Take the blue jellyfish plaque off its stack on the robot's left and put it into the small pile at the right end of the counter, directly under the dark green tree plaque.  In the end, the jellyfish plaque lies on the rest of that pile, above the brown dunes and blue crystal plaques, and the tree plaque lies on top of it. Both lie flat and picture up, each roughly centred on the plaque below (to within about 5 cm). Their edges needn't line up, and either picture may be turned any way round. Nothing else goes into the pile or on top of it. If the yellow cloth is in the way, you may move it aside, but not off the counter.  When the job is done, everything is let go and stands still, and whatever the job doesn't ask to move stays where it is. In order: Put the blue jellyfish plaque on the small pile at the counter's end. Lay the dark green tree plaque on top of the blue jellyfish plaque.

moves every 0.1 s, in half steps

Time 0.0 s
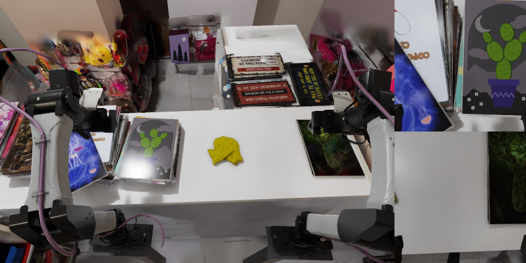C556 R599646352498589545600501500090 L422646355500589545600501498090

R515508519 L477514492498490493500
R530518539 L454528485494482486500
R543526556499500501500 L438536475495474479500
R546528562 L437534471499474475500
R546522562501494501500 L444530469502474472500
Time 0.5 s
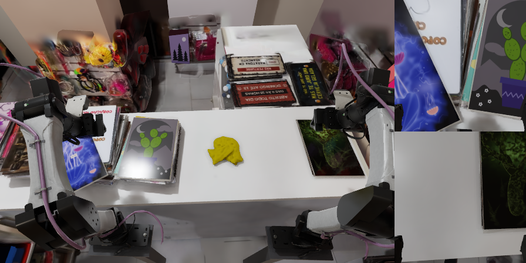C556 R606653359499591541600502498090 L410652351500591542598492516090

R547516561504494501500 L446524467507474471500
R549514559507494501500 L451518465513474471500
R549520556507494501500 L453516462516474471500
R550522552506492503500 L456512459520474472500
R550522552507492501500 L459508459522474474500
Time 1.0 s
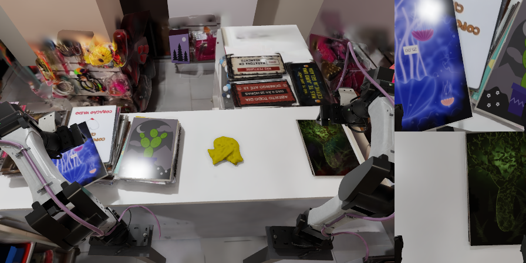C556 R615659368498592539600503498090 L397658343504589545590477537090

R553524549509492503490 L463508457525472474492
R553526546509494503490 L466508457526472475492
R554528545507494504484 L470512456527470476487
R555530543506494503489 L473510456529470478491
R555532541507494501481 L477512457530470476487
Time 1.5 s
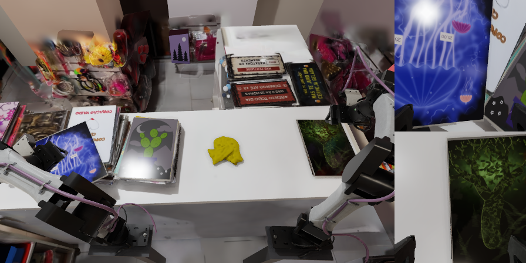C556 R628669376497592539600505498067 L385663330503582557570457558072

R555534535507494501486 L477512460532470478491
R555534532509494503483 L482514461532472478488
R558534532509492503490 L484516461533472476492
R558536529509492503483 L487518464535470478492
R556538528509494503487 L490522464536470476500
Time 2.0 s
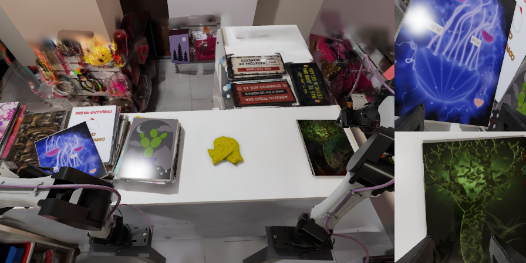C556 R640679380496592540600506498039 L379669318497573569547440565056

R555542524507494504484 L495522468536470476494
R555542524507494504491 L495520468536470479500
R556542519509494503491 L498518470538468480500
R556544516509494503495 L499518472538468480500
R554546512509494503500 L502516474539468482500
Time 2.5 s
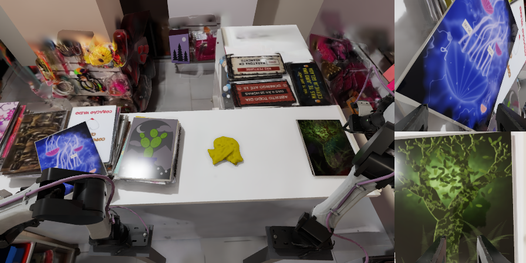C556 R652689381494591541600507498023 L377677309488561578522425562051

R554546512509494503500 L502514474539468482500
R553548511509494503500 L505512477540466483500
R553548508509494503500 L505508477542464484500
R548546507509494503500 L506506481539466487500
R543540504507494504500 L505500486536470490500
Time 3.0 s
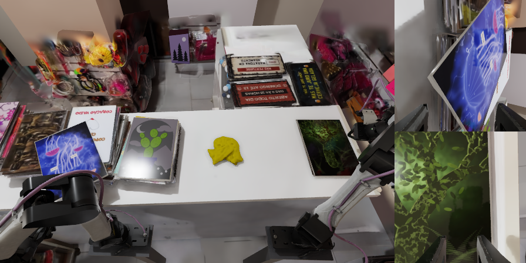C556 R661700381494591542600508498023 L378682302476550584500414551051

R534532504507494504500 L503496491532474492500
R520516508507494504500 L501490499527482495500
R514514505507494504500 L501488499523484496500
R512512505507496504500 L501488499523486496500
R513516504506496503500 L504490498521486495500
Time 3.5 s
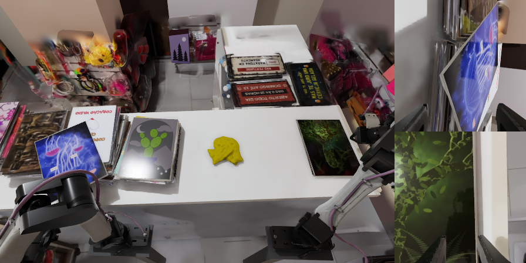C556 R667705380493590544600508499023 L378684299467542585492409542051

R513518501504496504500 L504490501521486495500
R510518501504496504500 L504490501521486495500
R510518501503496506500 L503488500521486495500
R510514501504498504500 L503488500521486495500
R509512503504498504500 L501488501518488495500
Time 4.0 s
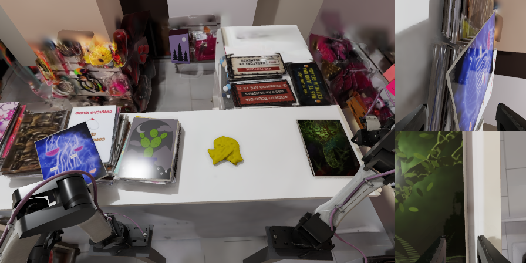C556 R669708380494590544600507499023 L379685298463538584488408536051

R503508503504498504500 L502488504517492497500
R499508504503496506500 L502486504514494497500
R497508503503496508500 L502486504514494497500
R496508502502496507500 L502484504514494497500
R496504502502498507500 L503484506514494497500
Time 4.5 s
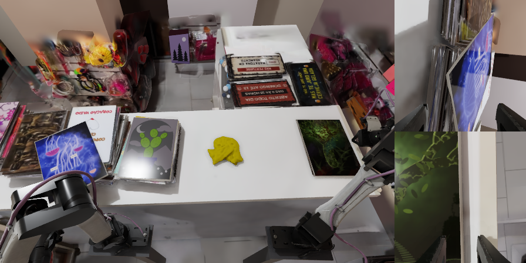C556 R670709380494589545600507500023 L378685298461536585487407534051

R494502500502498507500 L504488507513496495500
R494502500503498506500 L504490507510498495500
R496504499 L504494504506500497500
R496502499 L503496503
R496504499
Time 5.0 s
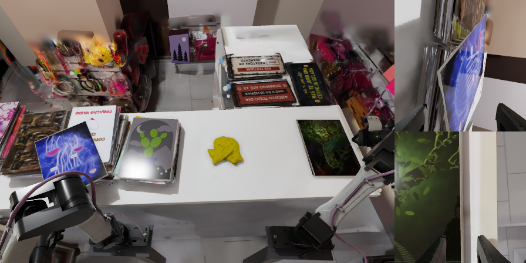C556 R670708381492588547600508501023 L379683298460533586485406530051

R496504499
R499504499
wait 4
R499506499
R500512500
R499516499
R499520499
R499520499499498501500
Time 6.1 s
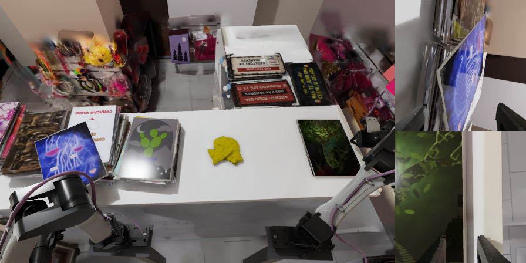C556 R670710380491588546599510501023 L379683298461533586485406529051

R501518501
R503518503
R503516503
R504512504
R503514503
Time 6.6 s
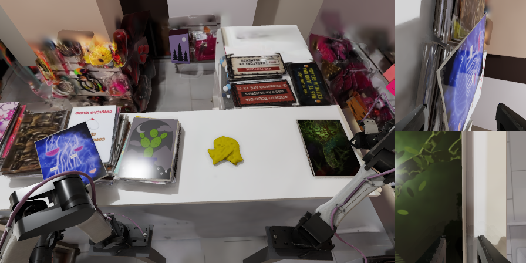C556 R670714380490589545599511502023 L379683298461533586485406529051

R501518501
R500518500
R501518501
R503518503
R503516503
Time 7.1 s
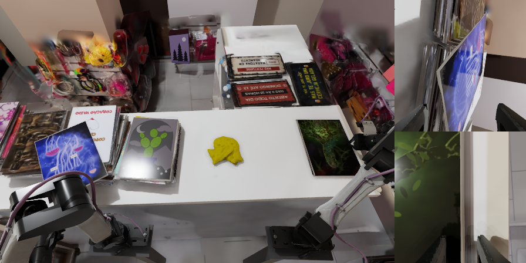C556 R670716380490589545599511502023 L379683298461533586485406529051

R501520501
R500526497
R500528497
R498534496
R500500500500500500500
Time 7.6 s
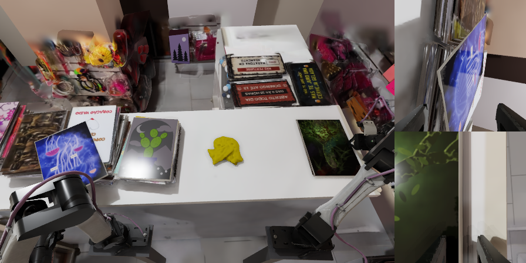C556 R670716381490587548599510502023 L379683298461533586485406530051

R500500500
hold
hold
R489502500 L497520506
R476504499 L498538511503504500500
R459504500 L501550520506506500500
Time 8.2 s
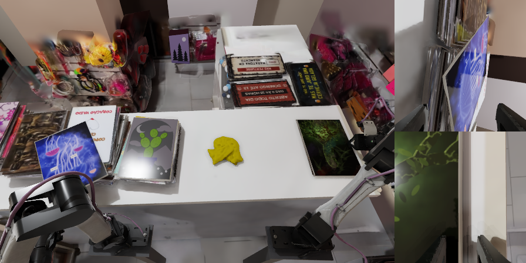C556 R670716381490587549599510502023 L378685298460534585488406531051

R450504498499498499500 L507554528508510497500
R436504498496496502500 L509538541511516500500
R429504500494496503500 L509520549514520502500
R429504500492496503500 L509508552516520504500
R428504498492496503500 L510502551516518504500
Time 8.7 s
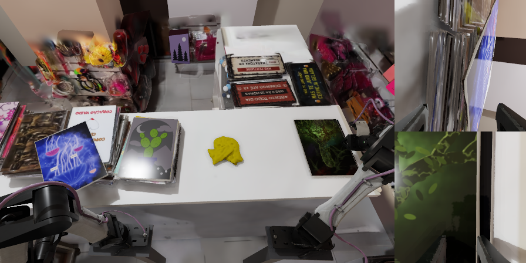C556 R662716382490586551600508506023 L379692306474531591491405530051

R446496496492498503500 L510498548517516502500
R464488494492500503500 L510498548517516502500
R479474494493502502500 L508498535516510501484
R483460492493502502500 L505496524513502501484
R478448491490506488500 L502494513511498500471
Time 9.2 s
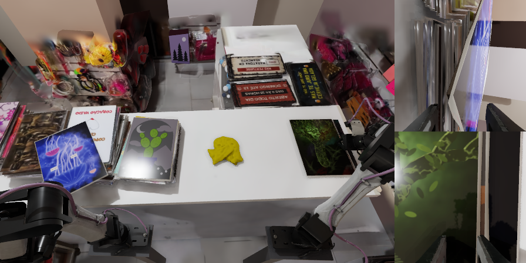C556 R657716381488587548599510507023 L380692312482527595496404527031

R481436496489508471500 L503494511511496497479
R473430500489510457500 L505490510510498495475
R469434501490512449500 L506486508510498495485
R466446498491516445500 L507472510507498496494
R466452496494518442500 L509466508500500497495
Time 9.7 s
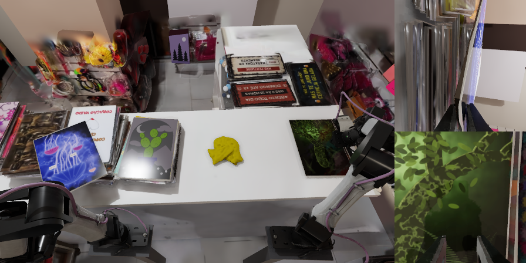C556 R646710379506592539599491507023 L380689313480523595496403522006

R462454497495520441507 L509444508500502497495
R462450500498522438507 L507430510501502496495
R462448503501522438521 L514426524503508491496
R462448500502524439517 L523428537501514490496
R463448496502524439528 L536438555502522489497
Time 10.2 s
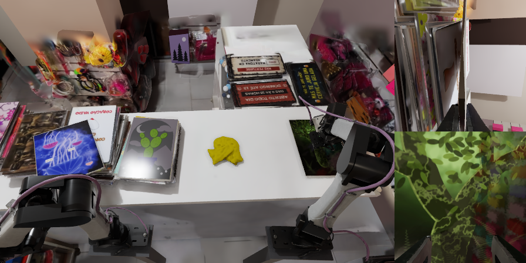C556 R631709378534589530592462508050 L381675317484523596502403524004

R462448494504526440520 L542448564502528486497
R459450492504526440528 L548460569502530483498
R456452489505526439518 L544462571504530484498
R456458483503526438516 L544466571508528488498
R455468478501526438507 L539468572511526491498
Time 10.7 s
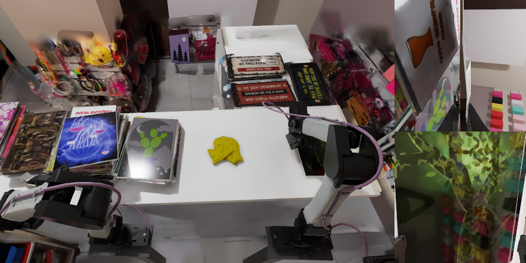C556 R616705378561575525576436507086 L391670331509526596504404526003

R462478476498526438500 L541476571515526492498
R468474481499524439500 L543482568517524491498
R487464491507520452500 L529486549515516490498
R493462490508518453500 L524482542515514492498
R497464489507516454500 L521478539517514494498
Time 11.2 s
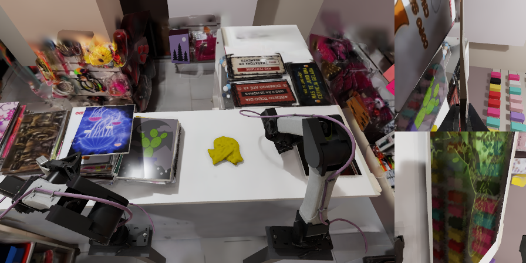C556 R608707376580559515558419506088 L398670342522525594504403524003

R493470493506512456500 L527480539517516497498
R493470493504508463500 L524482527517514497498
R503470494507506466500 L519480523515512498498
R507468498507504469500 L519480521515512498498
R507472501506502470500 L523480519516514501498
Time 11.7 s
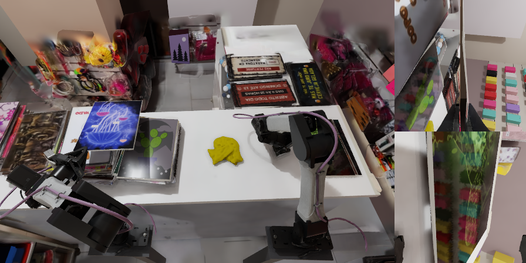C556 R607709374588547509547412505088 L402670347528522593502403522003

R503474503505500472500 L523480516516512501498
R500474506505500472500 L522480515516512501498
R500478506505500472500 L522482515513512501498
R500482503503498473500 L522482515513512501498
R500484500505498480500 L517484511511512502498
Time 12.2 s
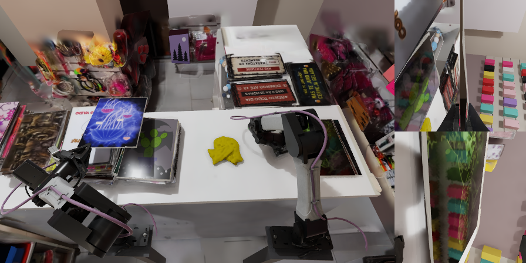C556 R607708375592538507538408506088 L404669349532520593502402520003

R500484500505498486500 L513486507511510502498
R501484501504498490500 L510486504511508502498
R501484501502498489500 L509486503511506502498
R501484501501496490500 L510488501511508502498
R500484503501496490500 L511488502510508504498
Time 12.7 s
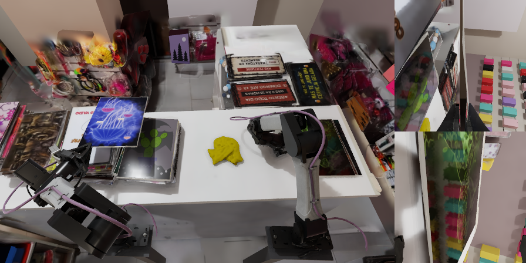C556 R607708374593535507535407505088 L405669350532519593502402519003

R500486503503496491500 L510486501510508504498
R500486503503496491500 L510488501509506503498
R500488503501496493500 L507492498506504500498
R499492501 L504496498
hold
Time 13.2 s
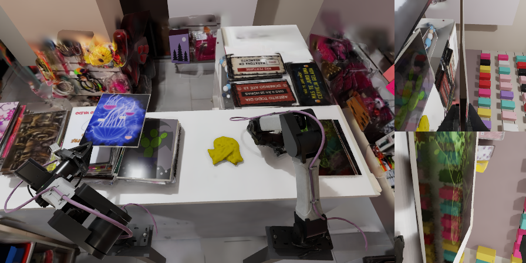C556 R607707375594532509532405504088 L406667350535515592503401515003

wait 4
R504504501
R509504505500502500500
R512506511
R515508514
R516508518501502501500
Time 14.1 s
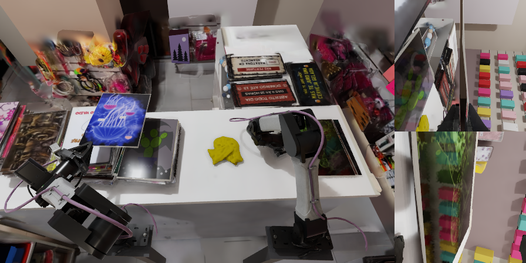C556 R607707375595531509531405506088 L406667350536515592504401514003

R518506522
R521504525
R521504525503504503500
R516508521
R512512517
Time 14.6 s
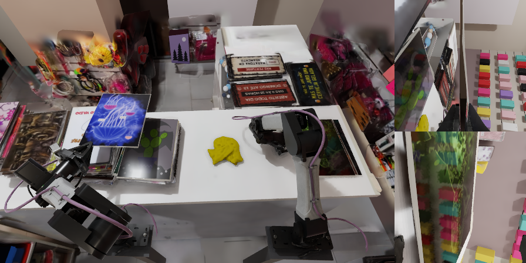C556 R609708377595531508531405505088 L406667350536515592503401515003

R508514512
R506516511
R507520510
R500500500500500500500
hold
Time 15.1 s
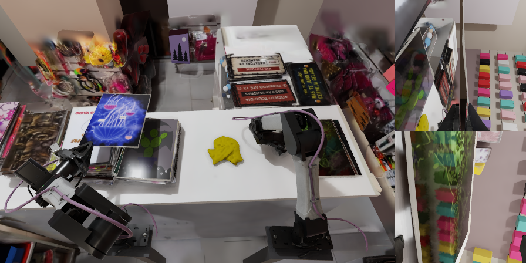C556 R610708377595529509529404506088 L406667350536515592503401515003

hold
R504502498
R515502498502504504500
R524502498503508508500
R528502499503506508500
R535502500505506510500
R537502502505504510500
R536502506503504508500
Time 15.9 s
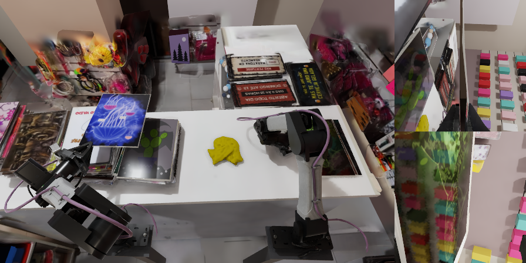C556 R614708376595529507528404506088 L406667350535515592503401515003

R531502510505502510500
R531502510505502510500
R530502509505502510500
R527502509505502510500
R519502509506502508500
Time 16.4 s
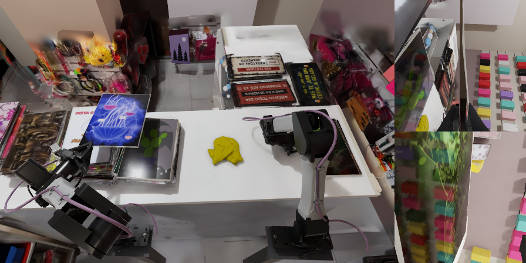C556 R619708377595529507529404506088 L406667350535515592503401515003

R512502508506502508500
R504500507506502508500
R502498507504502507500
R497492506506502503500
R492488506506502497500
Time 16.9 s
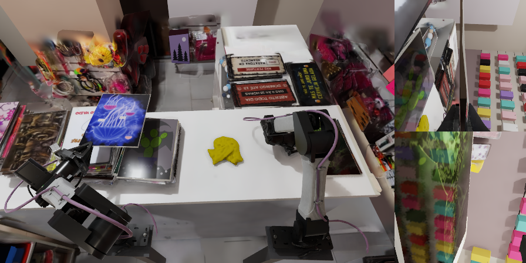C556 R620708376596529506529404506088 L406667350535515592503401515003

R483486506507502493500
R480486506507502490500
R475486507507500490500
R475486504504498493500
R480486504504498496500
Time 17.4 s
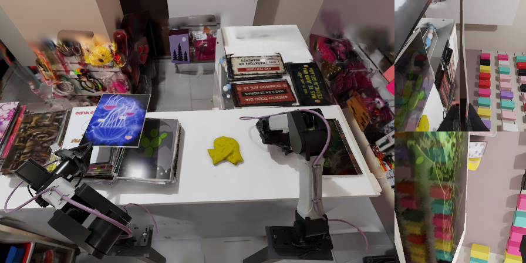C556 R616707376596526506526403504088 L406667350535515592503401515003

R486490503503498500500
R488496508503500506500
R492502509503500511500
R495506509502500515500
R496506510502500515500
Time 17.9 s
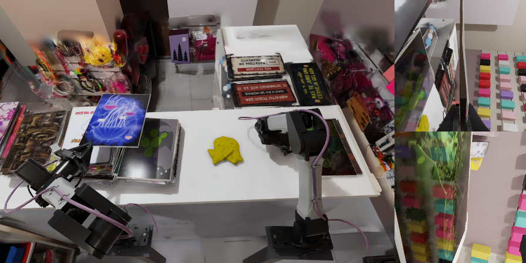C556 R615708376596527506527404505088 L406667350535515592503401515003

R497502509503500511500
R496502507505500513500
R497502506506500511500
R497502506506502511500
R497502506505502510500
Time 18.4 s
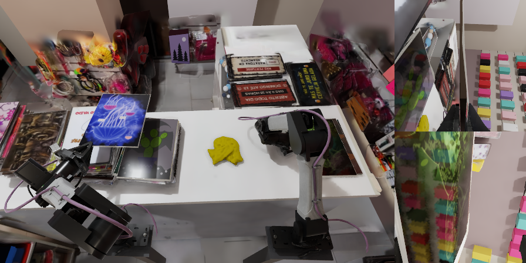C556 R615708377595529506529404505088 L406667350535515592503401515003

R495500506503502508500
R496500504503500508500
R497500506503500506500
R499500504
hold
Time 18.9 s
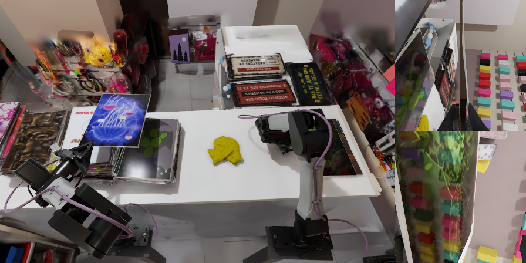C556 R614708377594533507533406504088 L406667350535515592503401515003

hold
hold
R508504500 L520498516501508501498
R514508500 L541498533503516500498
R521508501 L562500544504522498498
R528510499 L568506547504522496498
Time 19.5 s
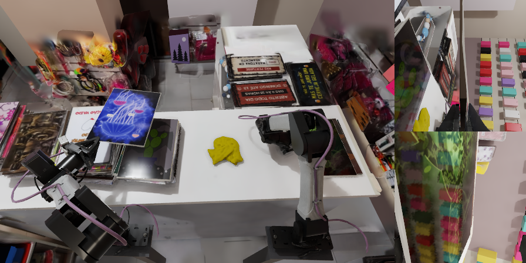C556 R615708378594532508532405504088 L414666355545514588507401512003

R524508498 L568512544501518493498
R517508497 L565508544503516494498
R508504497497502500496 L567506540503512497498
R508502494 L568504539501512499498
R508494494499502499478 L569506534501510499498
